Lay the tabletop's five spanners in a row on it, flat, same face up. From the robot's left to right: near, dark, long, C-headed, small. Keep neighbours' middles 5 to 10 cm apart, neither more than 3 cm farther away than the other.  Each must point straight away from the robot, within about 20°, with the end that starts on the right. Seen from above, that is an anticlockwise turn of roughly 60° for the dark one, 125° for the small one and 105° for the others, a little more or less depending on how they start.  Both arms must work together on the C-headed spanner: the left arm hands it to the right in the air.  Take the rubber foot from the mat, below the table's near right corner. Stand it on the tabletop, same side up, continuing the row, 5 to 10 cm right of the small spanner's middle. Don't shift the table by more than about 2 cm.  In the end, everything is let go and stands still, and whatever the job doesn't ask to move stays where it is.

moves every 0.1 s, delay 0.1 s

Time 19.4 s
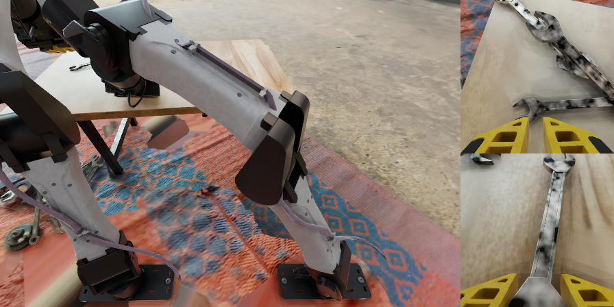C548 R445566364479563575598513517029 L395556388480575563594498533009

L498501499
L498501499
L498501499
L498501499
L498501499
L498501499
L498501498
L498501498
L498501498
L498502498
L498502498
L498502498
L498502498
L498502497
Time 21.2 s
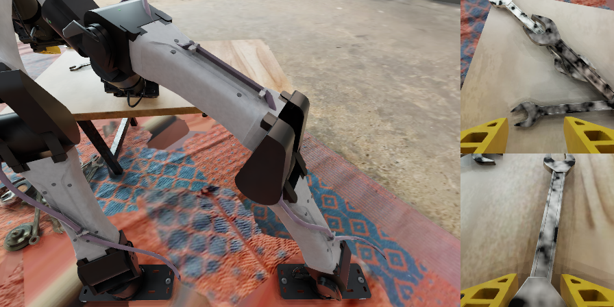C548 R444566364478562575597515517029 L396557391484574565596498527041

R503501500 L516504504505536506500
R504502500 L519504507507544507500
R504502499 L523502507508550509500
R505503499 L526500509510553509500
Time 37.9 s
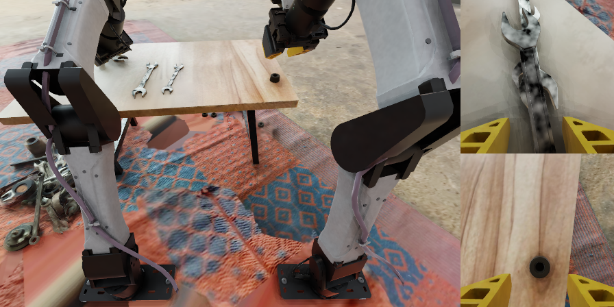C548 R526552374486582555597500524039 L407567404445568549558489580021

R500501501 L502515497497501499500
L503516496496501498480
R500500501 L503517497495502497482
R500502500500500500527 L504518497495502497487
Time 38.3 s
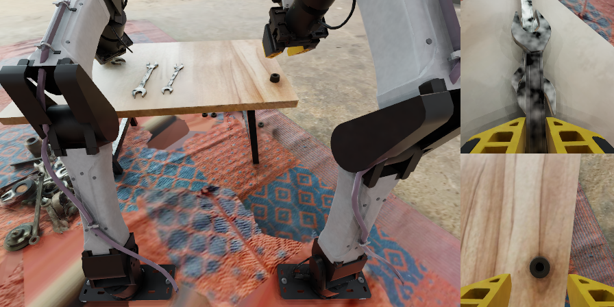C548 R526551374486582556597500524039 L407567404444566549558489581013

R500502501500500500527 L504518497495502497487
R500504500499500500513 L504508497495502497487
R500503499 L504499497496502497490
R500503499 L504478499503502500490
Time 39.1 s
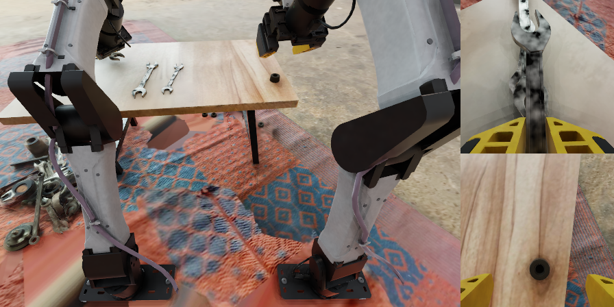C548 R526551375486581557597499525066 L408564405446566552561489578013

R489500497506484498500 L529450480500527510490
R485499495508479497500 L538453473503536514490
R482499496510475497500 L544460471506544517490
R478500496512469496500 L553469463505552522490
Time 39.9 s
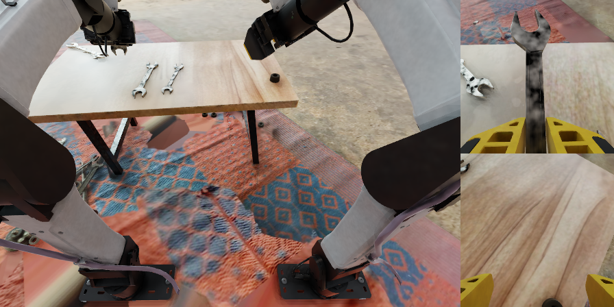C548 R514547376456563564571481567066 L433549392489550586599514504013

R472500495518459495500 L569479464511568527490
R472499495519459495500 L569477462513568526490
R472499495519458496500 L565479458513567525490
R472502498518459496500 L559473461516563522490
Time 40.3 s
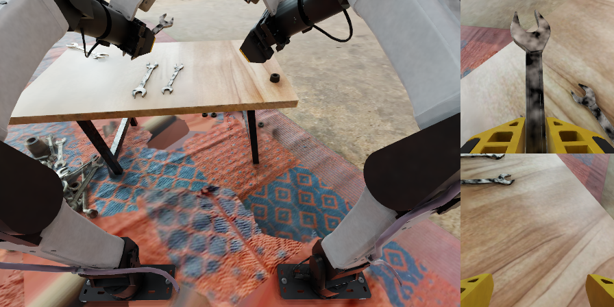C548 R506544375436553555539462584066 L453551382534554577575534443013

R473503502518460496500 L554463468520559518490
R476501502517464497500 L545468475519550515490
R479498501517467499500 L539475479518543512490
R483497501515473500500 L531478484517533508490
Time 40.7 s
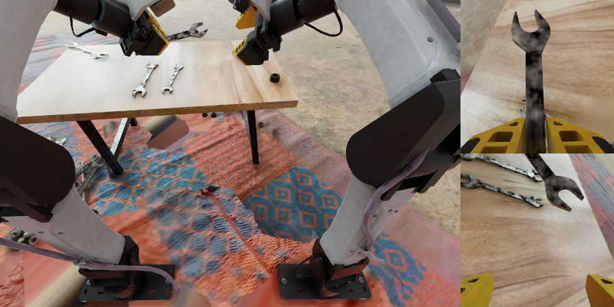C548 R499544375421549537506447584066 L465546375559557557533547418013

R485498501513477500500 L526479485515527505490
R484500502509483500500 L517482488511517502490
R482502502506487500500 L511487492508511501490
R478506501502492500500 L506494494504506500490
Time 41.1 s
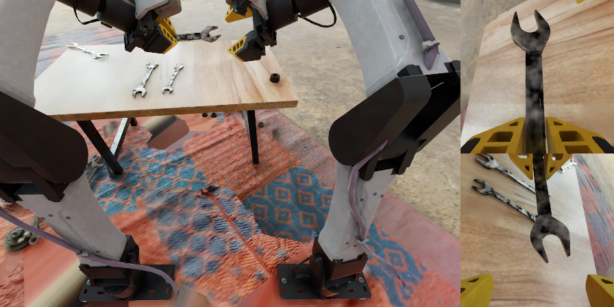C548 R496542376416546529491436577066 L469544373564558550516554418013

R473508499500496499500 L504499496501503500490
R472509500 L504497496
R476513501495501498500 L504496495
R484515502493503498500 L504495495501502499490
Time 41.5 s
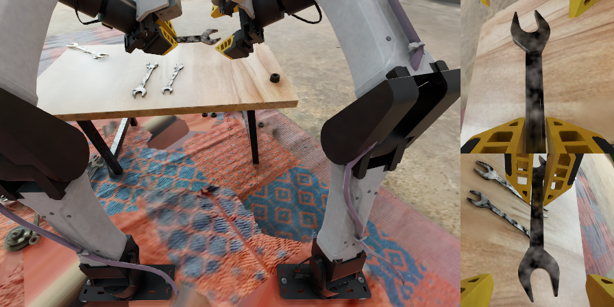C548 R488541375415545527487432572066 L468546374564559550515554417013

R489515503493503498500 L505494494502503499490
R494515503493503499500 L505493495502503498490
R496513503494502499500 L505491495503503498490
R497512501494501499500 L505491494503503498490
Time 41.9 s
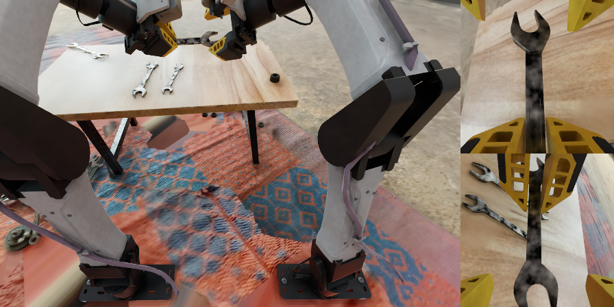C548 R486543376416546528488434574066 L468547374563560549515553416013

R497508499495500499500 L505490494503503498490
R497508499495500500500 L505490494503503498490
R496507500496500500500 L505490494504503498490
R496506500496500500500 L505489495504503498490
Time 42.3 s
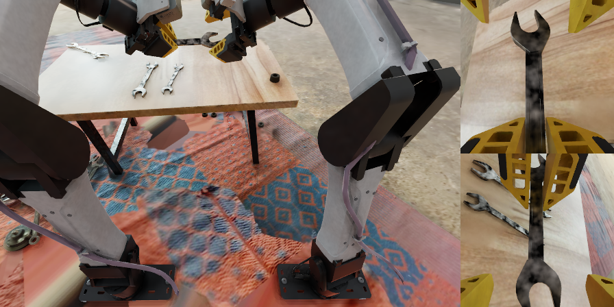C548 R486543375416547528488435575066 L468547374563560548515552416013

R496507500496500500500 L505489494504503498490
R496506500496500500500 L505489494504503498490
R496507500496500500500 L505489495504503498490
R496507500496500500500 L505489495504503498490
R496507500496500500500 L505489495504503498490
R496506500496500500500 L505489495504503498490
R496506500496500500500 L505489495504503498490
R497506501497500500500 L505490495504503498490
R497506501497500500500 L505490495503502498490
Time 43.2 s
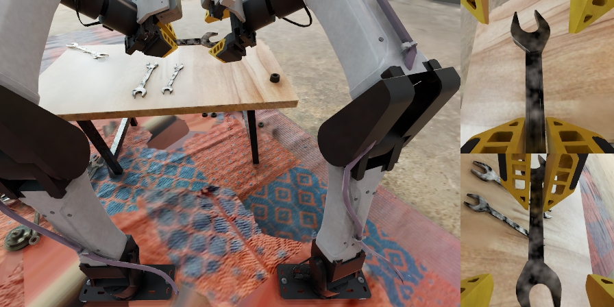C548 R486543375416547527488435575066 L468547374564560548514553416013

R497506501497500500500 L504491495503502498490
R497506501497500500500 L504491495503502498490
R497506501497500500500 L504491495503502499490
R497506501497500500500 L504491495503501499490
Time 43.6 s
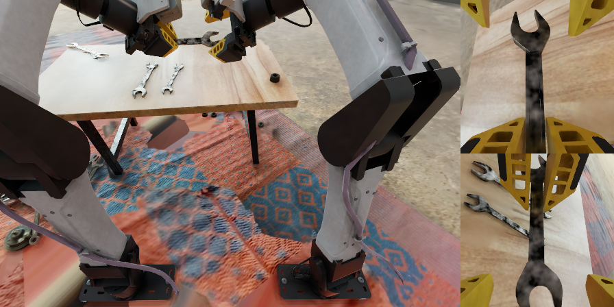C548 R486543375416547527488435575066 L469546374564559548514553416013

R497506501 L503491495503501499490
R498506501 L503492495
R499506502 L502492495
R499506502 L502492495
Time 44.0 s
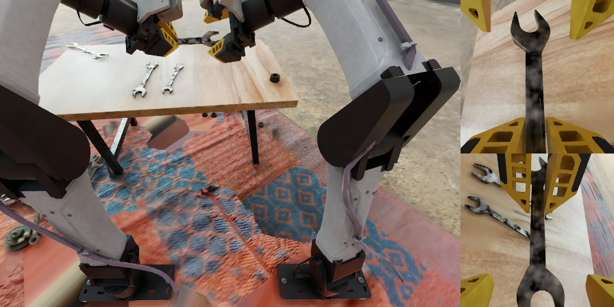C548 R485543375416547527488436576066 L469546374564559548514553416013

R499505502 L502492495
R499505502 L502492495
R498510506 L502492495
R497516510498500499500 L502492495
R498518511497500499500 L501492495
R498517511497500499500 L501492495
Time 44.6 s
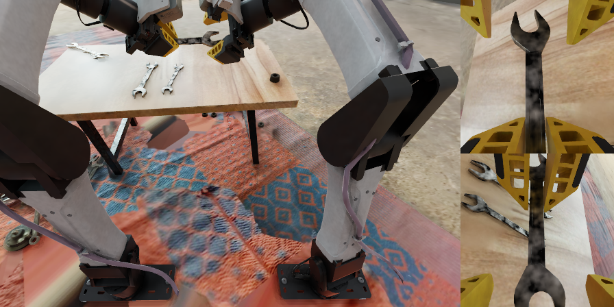C548 R485545377416547527489436576066 L469546374564559548514553416013

R498513508498500499460 L500492495
R499510506498500499460 L500492495
R499508504498500499460 L499492495
R499507503498500499467 L499492495
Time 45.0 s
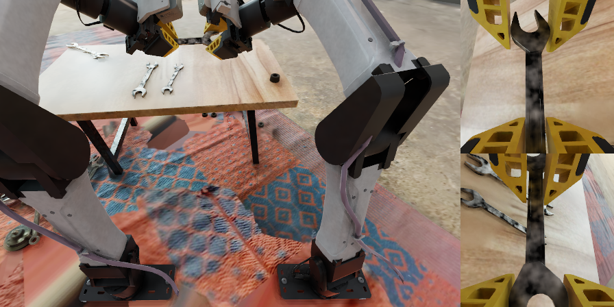C548 R484547378416547527489436576034 L469546373565559548514553416013

R498507503498500499468 L498492495
R498507503498500499468 L499492495
R497507503 L499492494502501499529
R497508503 L499492494502501499529
R501506503 L497490493502501499520
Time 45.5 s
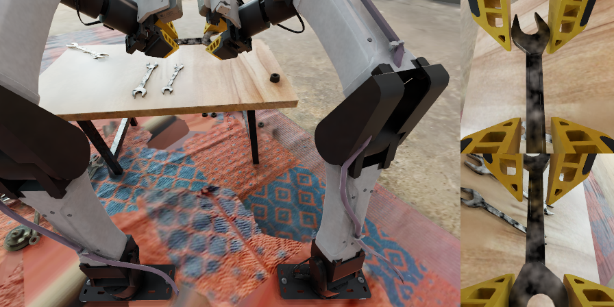C548 R484548379417548527488437577034 L469545373565558548513554417040

R507500502500499500490 L494491491500500500500
R513497502501500501490 L488485489499498500500
R518495503502500502490 L483482489499497500500
R519493501501506504490 L478489499499491498500
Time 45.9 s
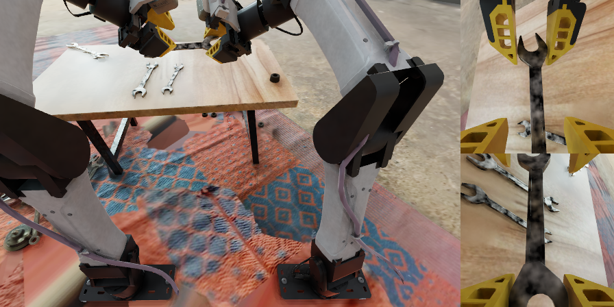C548 R485549379417550526488439578034 L467539368565558549513555417041

R516492497499511506490 L474497508498487496500
R509486487495522509490 L467507517496478492500
R506478480492531512490 L462512519495470488500
R502479476486542515490 L452514520494460482500
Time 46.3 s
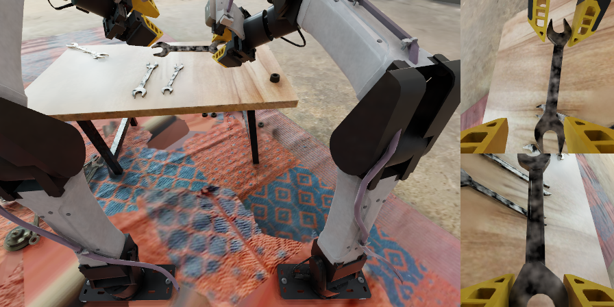C548 R488551380420545541506439579034 L459537375560550562528560425041

R498485476481550518490 L443516523492452478500
R500494483476558520490 L432520528491444473500
R505499491475565521490 L425525534490439469500
R511498496477570521490 L418530537491435466500
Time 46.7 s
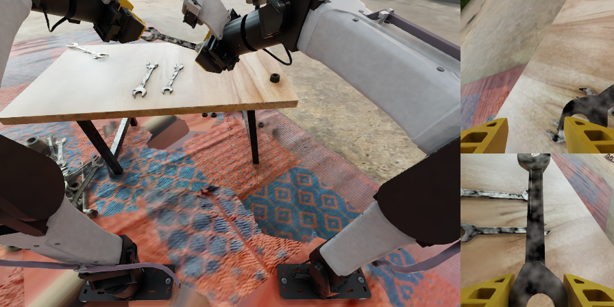C548 R480549369437545563549459577034 L443536386535536586569552450041

R516496497479572521490 L414530537493432466500
R518487500485571522490 L410530537495431466500
R516482505491570523490 L408533539496430466500
R515485505495562521490 L410533539497432469500
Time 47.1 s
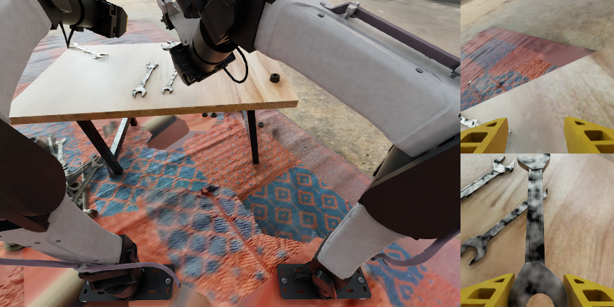C548 R479555362479564574589482541034 L421542399490536593597524501041

R511485506500554520490 L414524532501433473500
R509485507504541517490 L426517522504440479500
R507485507507531515490 L435515516506447483500
R508485506508520511490 L448516509506457488500
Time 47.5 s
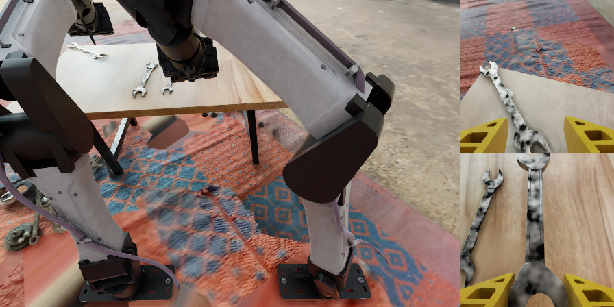C548 R479557362504569573600494501034 L400550411453548574585502553041

R508485506508513507490 L457517506506465491500
R507490504506507503490 L469514501504475495500
R506495503503504499490 L477510498504482498500
R506501502501503497490 L485508497502489499500
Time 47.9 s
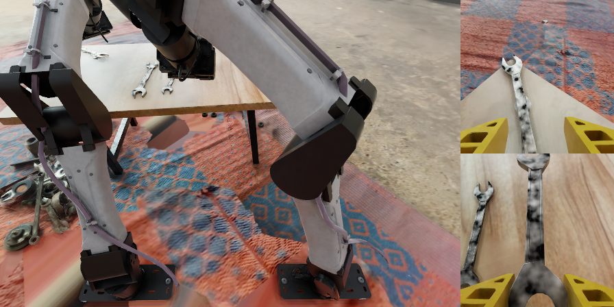C548 R480556362506568573600500492034 L394554415441549564571493570041

R505505501500502495490 L491508498500493499500
R504503502501501496490 L492510497498495500500
R504502502501501496490 L492509498498495500500
R504500502501501497490 L492509498498495500500
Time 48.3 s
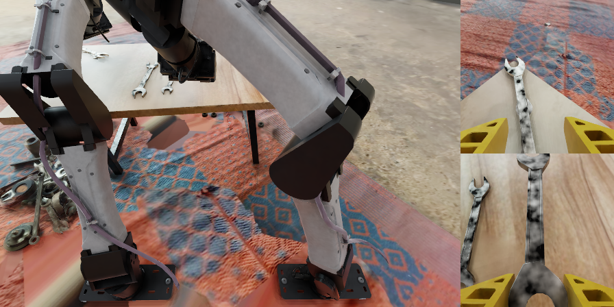C548 R480558362507569572600498492034 L393553415441548564570491571041

R504496503502501497490 L492509498498495500500
R504496503503501497490 L491510498498495500500
R504495503503501498490 L491511498497495500500
R504494503503501498490 L491511498497495501500
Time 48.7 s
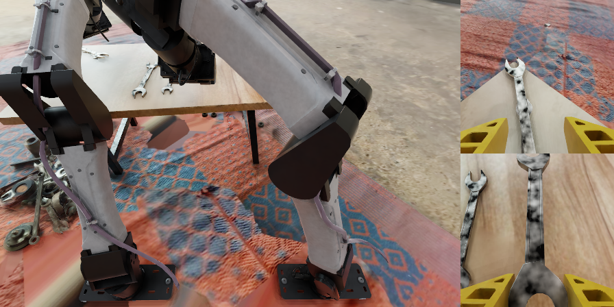C548 R480559362508570571600497492034 L393553414441548564570491571041

R504494503503501498490 L491511499498495501500
R504494503503501499490 L491512499498495501500
R504494503503501499490 L491514498497495500500
R504494503503501498490 L491513496496495500500
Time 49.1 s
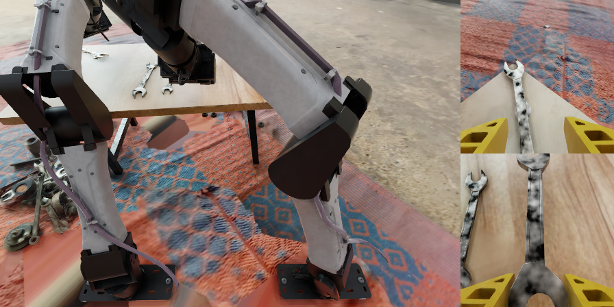C548 R480559362507570571600497492034 L393553415440548565570490571041

R505494504504502498490 L492511496497495500500
R505493504504502498490 L492511497497495500500
R505493504504502498490 L492510497497495500500
R505493504504502498490 L491510497497495501500
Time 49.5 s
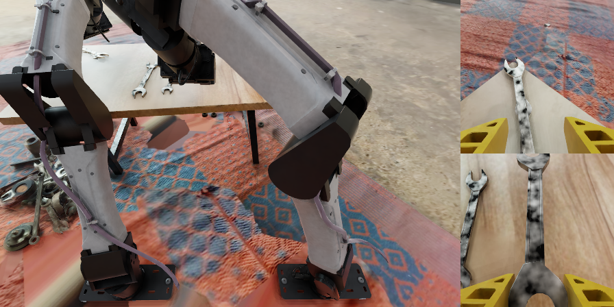C548 R480559362507570571600497492034 L393553414441548564569491571041

R504493504504502498490 L491509498498495501500
R505493504504502498490 L491510498498495501500
R504493503504501498490 L491510498498495501500
R504493503503501499490 L491512498497495501500
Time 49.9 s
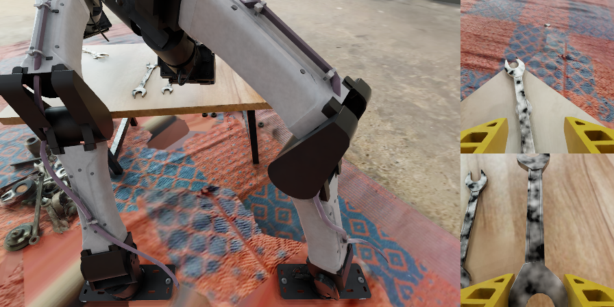C548 R480559362508570571600497492034 L393553415440548565569490571041

R504493503503501499490 L491513497496495500500
R504493503503501499490 L491513497496495500500
R504493503503501499490 L491512497497495501500
R504493503503501499490 L491511499498495501500
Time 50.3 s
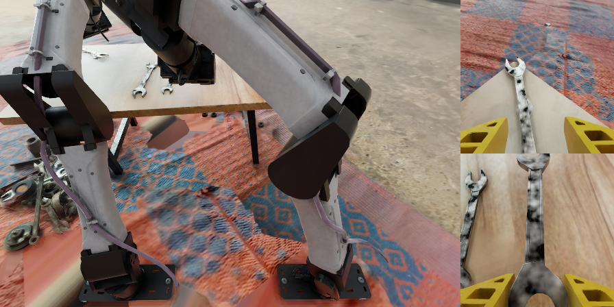C548 R480559362508570571600497492034 L393553414441548564569490571041

R504493503503501499490 L491512498497495501500
R504493503503501499490 L491512496497495500500
R504493503503501499490 L491512496497495500500
R504495502503501499490 L492512496497495500500
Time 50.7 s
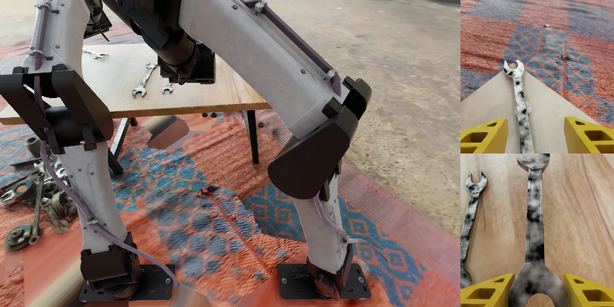C548 R480558362508569572600497492034 L393553415440548565569490571041

R503497502 L492512496497495500500
R502499501 L492512496496495500500
L492512496497495501500
L492510497497495501500
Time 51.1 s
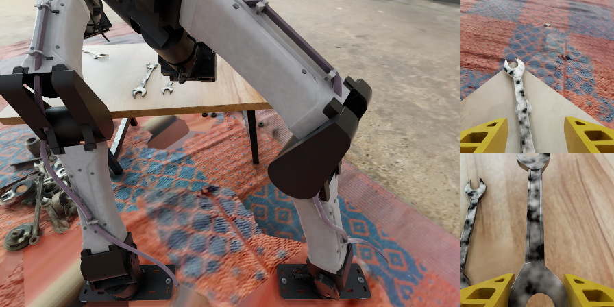C548 R481558363509568573600497491034 L393553415441548564569490571041

L491511497497495501500
L491509495497495501500
L491508495498495501500
R502500499 L491508495497495501500
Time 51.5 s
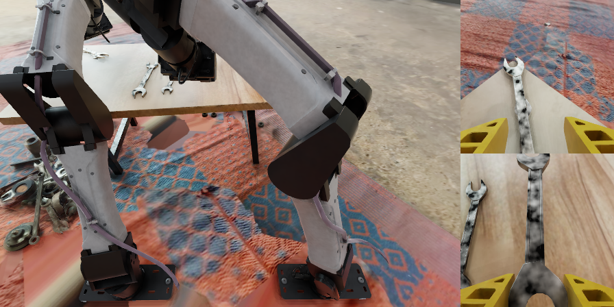C548 R480558363509568573600497491034 L393554415440548564569490571041

R502499499 L491508495497495501500
R502498499 L492507495497495501500
R502498499 L492505495498495501500
R502497499 L491505495498495501500
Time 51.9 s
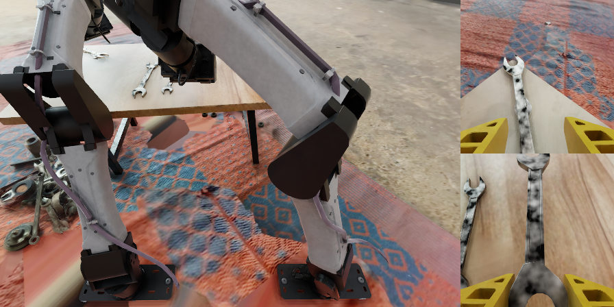C548 R480559363510568573599496491034 L393554415441549564569491571041

R502496499 L491505496498495501500
R502496499 L491505496498495501500
R502496499 L491506497499495501500
R502495499 L491509498498495501500
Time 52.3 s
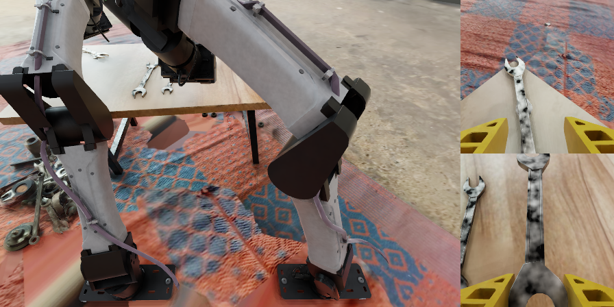C548 R480559363510568573599496491034 L393553415441548564569490571041

R502496499 L491511497497495501500
R502495499 L491512497497495500500
R502496499 L491512497497495500500
R502494500503501501490 L486515495496492500500
R502492501505502500490 L480519494495489500500
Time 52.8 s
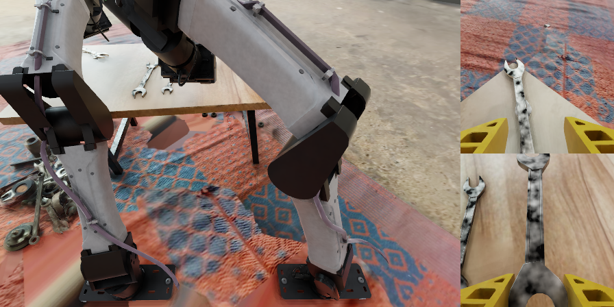C548 R480559363510567573599496491034 L393553415441548564569490571041

R501496501505503500490 L475529496493488500500
R500500501506503500490 L471539499492487500500
R499504499504502500490 L473544497490488500500
R502503497503502501490 L477544496489489500500
